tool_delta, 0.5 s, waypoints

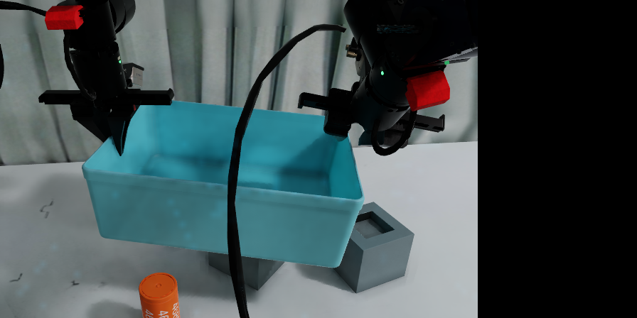R 152 255 529, -6 74 67, -98 -17 10, 26. L -167 274 538, 5 99 10, -99 4 12, 3. Camera 470, 0 48 88, 100 0 0

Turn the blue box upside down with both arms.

R512491504504505498504 L498492496505498499497
